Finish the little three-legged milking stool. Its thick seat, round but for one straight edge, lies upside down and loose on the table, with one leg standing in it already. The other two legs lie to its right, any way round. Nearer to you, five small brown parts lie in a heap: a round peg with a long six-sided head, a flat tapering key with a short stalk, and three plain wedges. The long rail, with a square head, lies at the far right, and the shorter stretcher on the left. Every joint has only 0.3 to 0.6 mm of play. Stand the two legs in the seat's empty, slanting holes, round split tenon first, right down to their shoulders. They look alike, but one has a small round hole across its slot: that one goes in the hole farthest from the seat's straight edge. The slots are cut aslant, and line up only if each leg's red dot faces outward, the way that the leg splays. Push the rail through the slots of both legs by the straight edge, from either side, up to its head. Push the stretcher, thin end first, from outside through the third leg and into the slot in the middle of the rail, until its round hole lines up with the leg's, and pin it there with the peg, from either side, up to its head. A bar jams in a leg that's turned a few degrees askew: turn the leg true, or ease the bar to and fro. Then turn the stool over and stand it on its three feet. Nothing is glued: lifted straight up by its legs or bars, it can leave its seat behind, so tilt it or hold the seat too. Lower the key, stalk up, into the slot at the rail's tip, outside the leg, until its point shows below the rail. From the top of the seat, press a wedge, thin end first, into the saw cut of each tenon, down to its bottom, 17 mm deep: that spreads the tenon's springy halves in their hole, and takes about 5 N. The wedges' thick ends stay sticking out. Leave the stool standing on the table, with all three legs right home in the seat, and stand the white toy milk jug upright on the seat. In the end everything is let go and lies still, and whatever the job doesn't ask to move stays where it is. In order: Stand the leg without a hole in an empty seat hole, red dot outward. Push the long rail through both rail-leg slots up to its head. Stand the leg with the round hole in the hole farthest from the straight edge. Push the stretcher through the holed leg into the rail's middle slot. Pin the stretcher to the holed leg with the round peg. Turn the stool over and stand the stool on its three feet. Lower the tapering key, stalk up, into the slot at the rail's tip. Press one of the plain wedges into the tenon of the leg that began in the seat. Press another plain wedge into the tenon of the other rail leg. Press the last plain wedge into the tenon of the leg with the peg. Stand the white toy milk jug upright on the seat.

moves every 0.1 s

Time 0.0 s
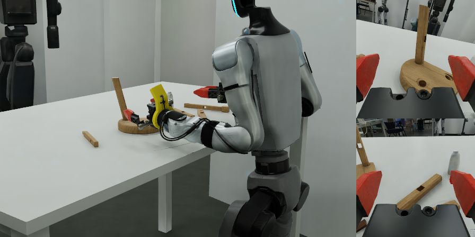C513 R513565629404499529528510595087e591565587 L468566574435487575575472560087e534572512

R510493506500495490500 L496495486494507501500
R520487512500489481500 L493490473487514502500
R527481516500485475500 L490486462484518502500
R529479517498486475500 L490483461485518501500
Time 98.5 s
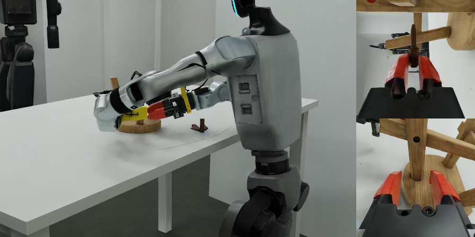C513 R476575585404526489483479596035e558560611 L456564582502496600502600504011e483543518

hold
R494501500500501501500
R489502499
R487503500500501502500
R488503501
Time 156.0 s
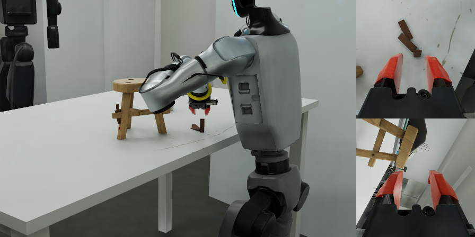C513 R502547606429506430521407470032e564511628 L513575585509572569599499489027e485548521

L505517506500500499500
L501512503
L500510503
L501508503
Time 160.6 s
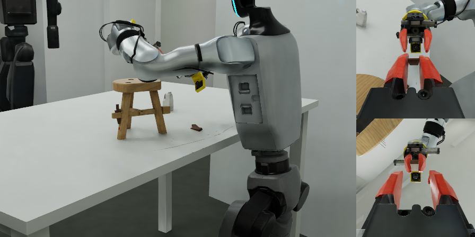C513 R492539600445483419573443462032e554520628 L485535595560527575573443463012e479530526

L500498500
hold
hold
hold
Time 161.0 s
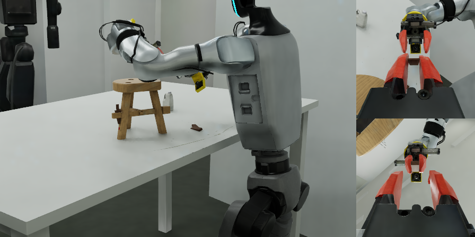C513 R492539600444483419573443462032e554520628 L485534595559527576573443463012e479530526

hold
R494497495
R489495490501499500500
R489494488
R490494489
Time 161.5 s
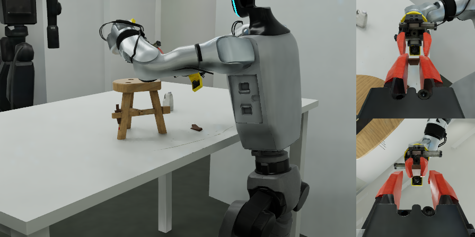C513 R490539597445485418573444462032e552519627 L485534595559527576573443463012e479530526

R491495491
R492494491
R493494492
R495495494
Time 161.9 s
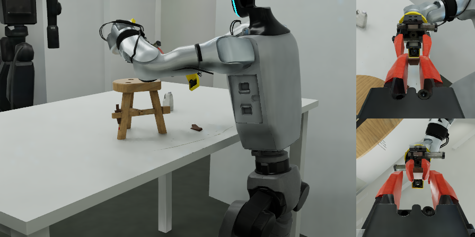C513 R487538595445485418573444461032e550519627 L485534595560527576573443463012e479530526

R495496493
R495496493
R495495491
R496495494499499501468
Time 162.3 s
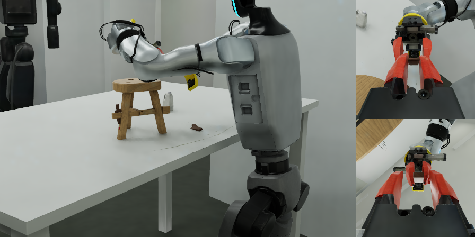C513 R486538593445486418573443462025e549519626 L485534595560527576573443463012e479530526

R498496496499499501468
R498497498499499501481
R498497499500500500488
R498497500500500500488
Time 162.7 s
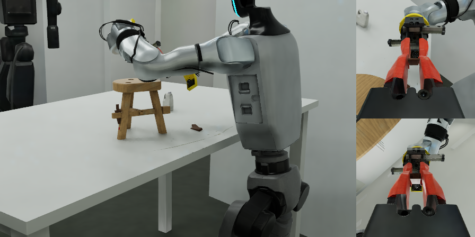C513 R486537592446485417574444463012e549519626 L484534595559527576574443463012e479530526

R498498500500501500488
R499498500
R499498499
R499498499
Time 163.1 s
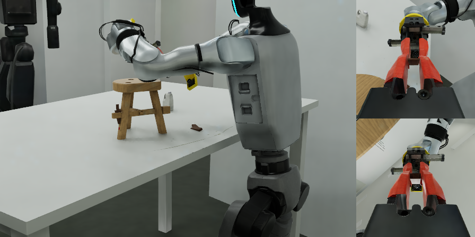C513 R486537592446485417573443463012e549519626 L485534595559527576574443463012e479530526

R499498500
hold
R499498500
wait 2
L500500500500500500514
L500500500500500500514
L500500500500500500512
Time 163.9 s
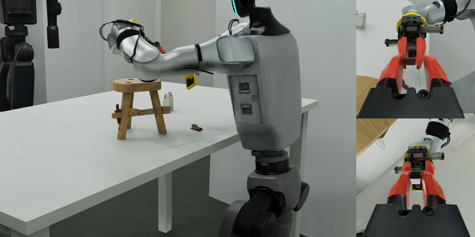C513 R485536592445485418573443462012e549518626 L485534595560526575573443462024e479530526

L497501500
R493484504491506502490 L491498492
R485466509482513504490 L485496485
R480453514475518506490 L481494480
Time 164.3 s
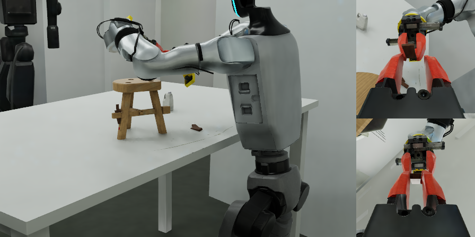C513 R482530593439475425571440462012e549519626 L483532592560525576573444461025e479529524

R477446518473521508490 L482497478
R478449516473520506490 L492502478502495504500
R478450516472520506490 L503509478504491508500
R480457517472519503490 L514509478507490511500
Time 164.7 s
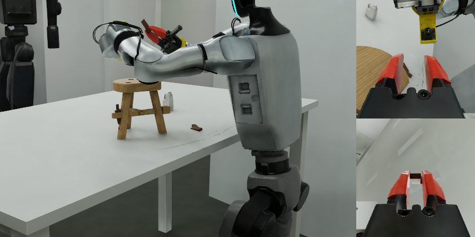C513 R474513599426450454567434465012e549519626 L480536583553529580578446468025e482530514

R482464519472518501490 L518501480510490513500
R485477523471515497490 L517501481511490514500
R486488525470513494490 L516499482512490514500
R488495526469510492490e495514498 L512498484512490515500
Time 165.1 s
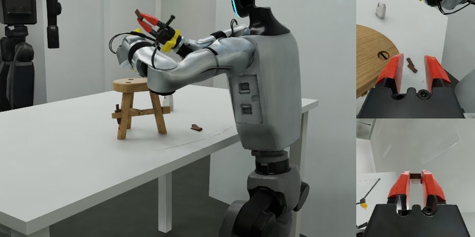C513 R468507606418444487557421478012e546521625 L485542575539528588587457476025e491533499

R488497525469510492490e494513497 L508497486512489515500
R489497523470509492490 L502496490511489516500
R490497521470508492490 L497497492509488518500
R491504517470506490490 L491502494507487518500
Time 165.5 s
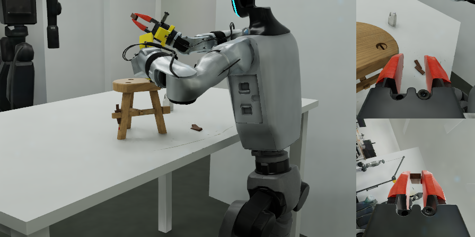C513 R464507614412455516546411503012e543524624 L487543571523522595594471484025e500537490

R491509512470504489490 L488507494505487517500
R492515504471501487490 L485511495504487515500
R493519499471499486490 L485513495503487514500
R494524494471497486490 L485514496503487514500
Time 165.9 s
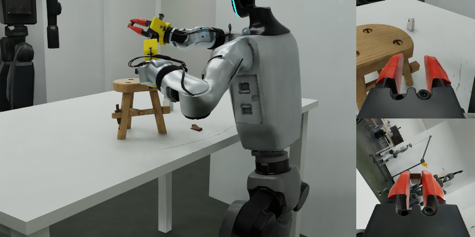C513 R461513615407479530531411534012e540526621 L483546569505518598599487497025e506544488

R494526491471496486490 L486515495502487514500
R494526490471495486490 L492511497500491509500
R494526489472495486490 L497507498499496505500
R496524487472493486490 L500504500
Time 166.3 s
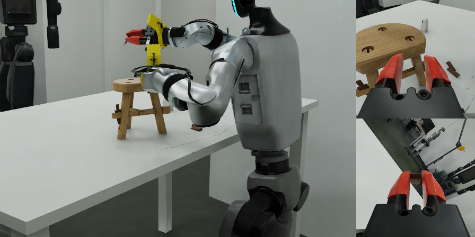C513 R458523611404506527513424564012e537528619 L480548569495516599600497506025e510547488

R497523483473492486490 L500505499
R501518476474489486490 L500505499
R503515468474486487490 L500504499
R507512463474484487490e494508493 L500503499
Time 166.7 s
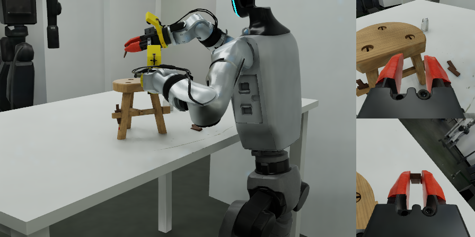C513 R459530602405530509492448585012e535530617 L480548569494516599600497506025e510547488

R508510460475483488490e494509492 L500502499
R509508460475482488490
R509508461476482489490
R510509458475482488490
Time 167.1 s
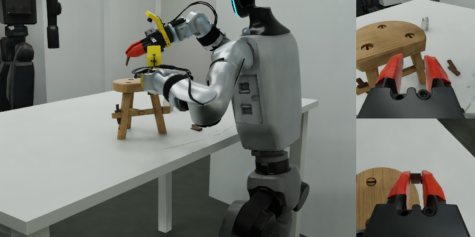C513 R462533588412542478467479592012e533532614 L480549568494517598600497506025e510547487

R510509458476482488490
R508511465479485490490
R507514472483488492490
R504509483490493497490 Le499495498
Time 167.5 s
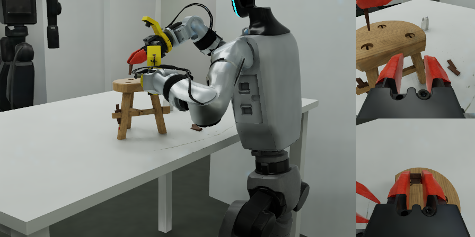C513 R464537577422544455452506588012e532535612 L480549568494517598600497506025e510547487

R502502491496496500490 Le499495498
R500499497
R500500498
hold
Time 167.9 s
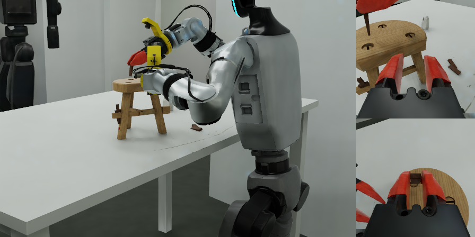C513 R464538576424543452450509586012e532536612 L480549568494517598600498506025e510546487

hold
hold
hold
hold
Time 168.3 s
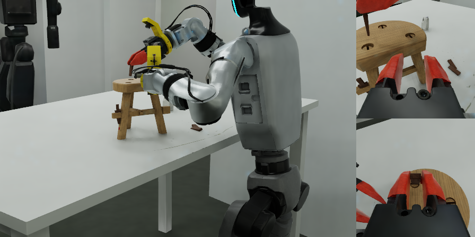C513 R465537575424543451450508586012e532536612 L480549568494517598600498506025e510546487

hold
hold
R499503499500502499490
R498506497501503498490
R497508496501503498490
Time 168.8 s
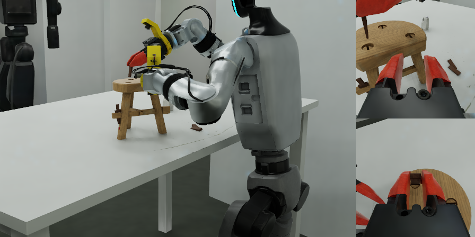C513 R464538574423543453451507587012e531536611 L480549568494517598600498506025e510546487

R497508496500503498490
R498506498500502498490
R499507498
R499508499
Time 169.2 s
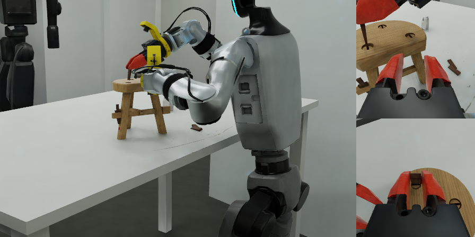C513 R463541574423545455453508588012e531537610 L480549568494517598600498506025e510546487

R499506499
R499502499
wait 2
R500502499
R500504498498500500490
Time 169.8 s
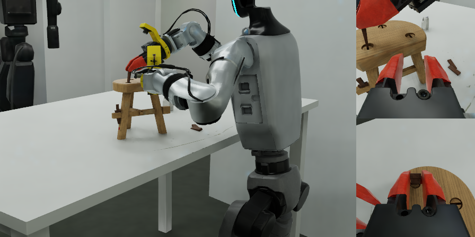C513 R463542574423545455454508588012e531538609 L480549568494517598600498506025e510546487

R500504499
R500503498
R500501497
R499501497
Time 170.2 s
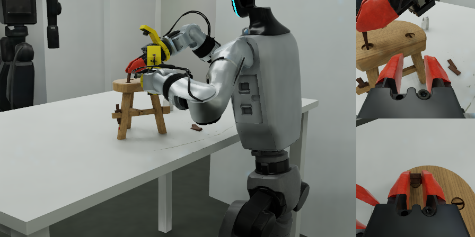C513 R463543573422544455454509588012e531539609 L480549568494517598600498506025e510546487

R499501498
R500502498
R501503498
R501504498
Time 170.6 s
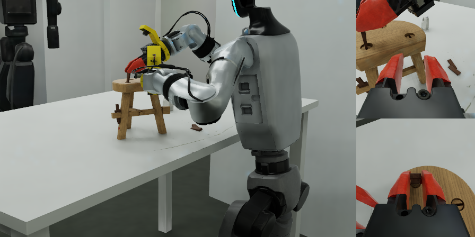C513 R463542573422543455454509588012e531539609 L480549568494517598600498506025e510546487

R501504498
R502504498
R502504498
R501502499
